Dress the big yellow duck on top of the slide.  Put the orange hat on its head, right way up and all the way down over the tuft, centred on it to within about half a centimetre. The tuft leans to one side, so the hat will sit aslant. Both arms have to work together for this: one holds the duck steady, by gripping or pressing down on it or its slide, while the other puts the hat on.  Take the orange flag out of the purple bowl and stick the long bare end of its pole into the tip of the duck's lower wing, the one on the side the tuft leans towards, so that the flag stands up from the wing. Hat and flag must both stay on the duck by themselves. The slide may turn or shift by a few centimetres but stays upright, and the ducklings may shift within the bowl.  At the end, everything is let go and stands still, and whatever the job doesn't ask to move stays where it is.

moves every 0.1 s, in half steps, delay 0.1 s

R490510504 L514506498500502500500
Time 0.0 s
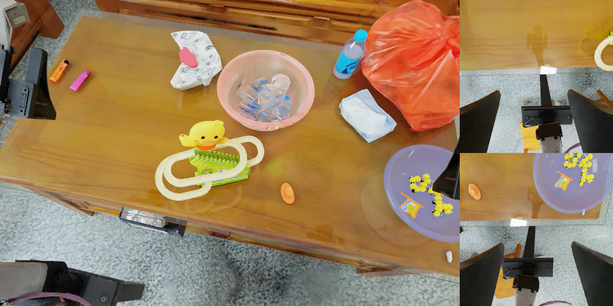C564 R586601281509589545598500482087 L413600319508589545597503477087

R479520507 L528512496500504500500
R456542515500500500491 L561522490502510498489
R434552518504500499491 L587526486508514497489
R414566520504504499486 L613532474509516494481
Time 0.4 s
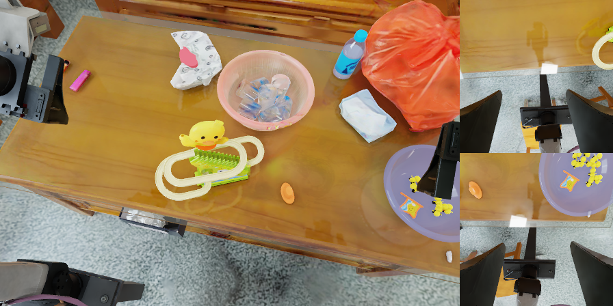C564 R579610285506590543599500486079 L422606319511590543595503469077

R406576523504506499491 L629538470509516494487
R402584523502510500487 L633542469507514493482
R407586525502512500491 L631546471505512493489
R409586524502514500487 L615542474505510493484
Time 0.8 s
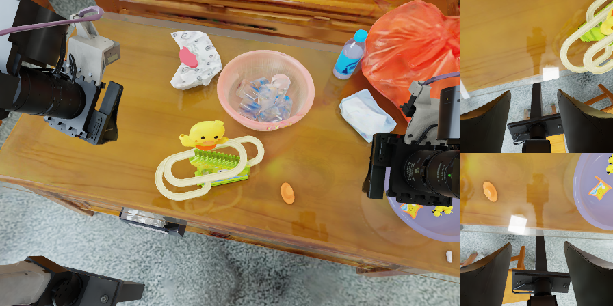C564 R562625290505590543600500490062 L446615315520588543589502454054

R409584528504514499491 L606540477505508495490
R410590530502514500487 L587544484504506497489
R410598530498512498491 L573552489502504498494
R421598529498512498488 L544558495
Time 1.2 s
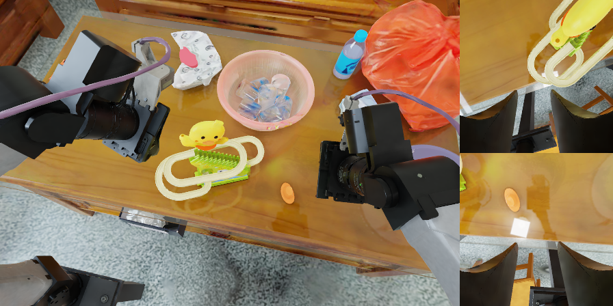C564 R545640295505590544600500491046 L463622311526586544584501446039

R432592531500512498492 L522558497
R458586529500512498495 L506546499
R476580528502510498500 L502532500
R496570523502508498500 L504512501
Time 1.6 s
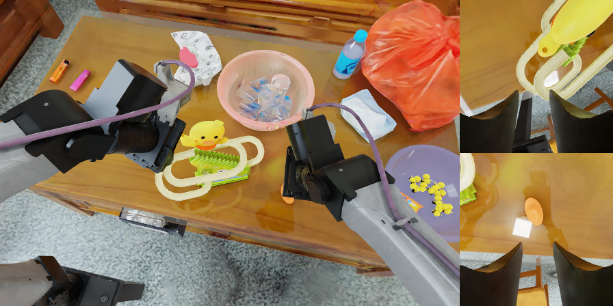C564 R535656300505590543599500488038 L465632311525587543585501447039

R501558520500506498500 L504500501
R504542514 L504496501
R506530511 L504496501
R505516507 L504494501
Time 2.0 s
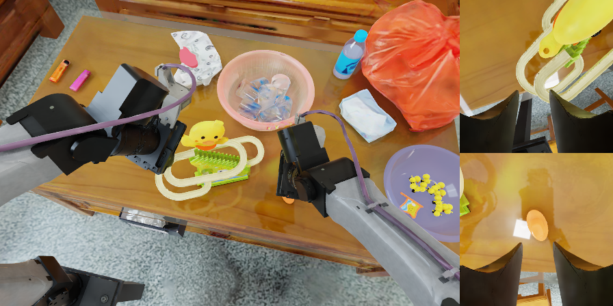C564 R534663302506590543599499488038 L465632311525587543585502447039

R505508505 L504494501
R505506505 L504494501
R505506505 L504494501
R505506503 L504494501
R505504503 L504494501
R505504503 L504494499
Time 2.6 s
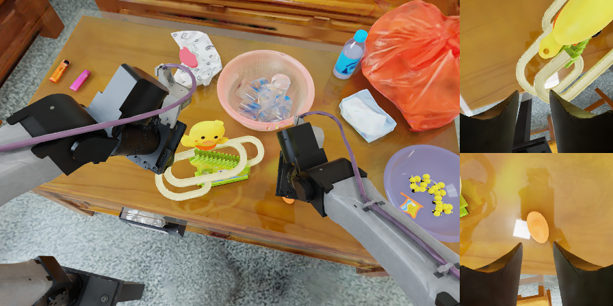C564 R534664303506590543599499488038 L466632311525586543585501447039

R505504505 L502496500
R505504505 L502496500
R505504505 L500496500
R505504505 L500496500
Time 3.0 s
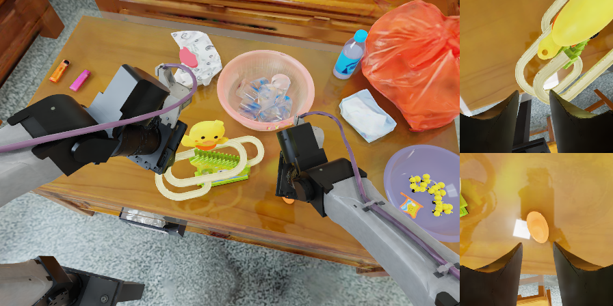C564 R534664303506590543599499488038 L466632311525586544585501448039

R505504505
R505504503
R507502503 L500496500
R504502501 L500496500
R504502499
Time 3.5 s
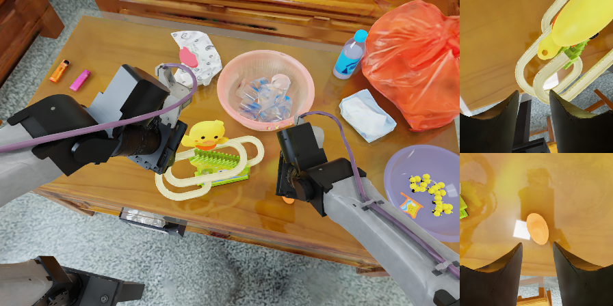C564 R535665303507590543599499487038 L466632311526586544585501448039

hold
hold
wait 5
R500506502 L504508499
R498514502500502500500 L508518501
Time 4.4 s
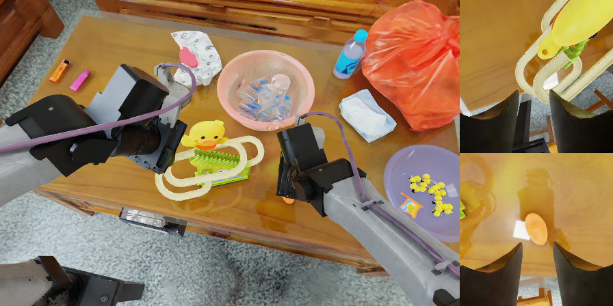C564 R535665303507590544599499486038 L466632311526586544585501448039

R498524502500504498500 L508530499
R498534502498506498500 L506538499
R498534502 L502536498
R499534504 L500532498
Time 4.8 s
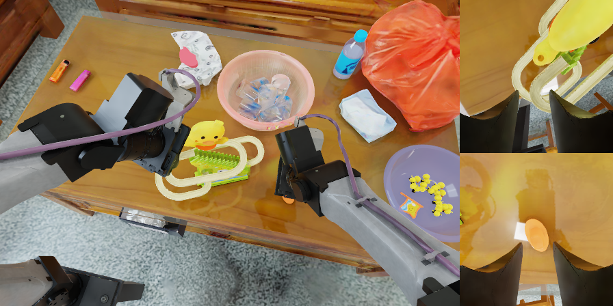C564 R535669304509590543599498483038 L467636311527585545585501448039

R499526504 L500520500
R500520502 L500512500
R500510500 L502508500
R500504500 L502506500
